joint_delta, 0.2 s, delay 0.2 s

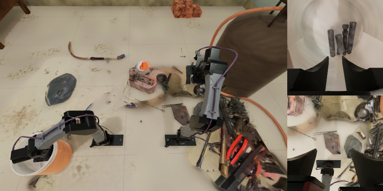R joints -11 85 111 -87 -6 -11, 276 -296 309, 50 0 -87, 2 -100 1, 87. L joints 111 87 61 -45 7 14, -96 530 79, -1 33 -94, 99 11 3, 33. Camera -193 19 944, 51 -1 -86, 0 -100 2

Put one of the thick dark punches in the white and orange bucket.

L496494785260499504501
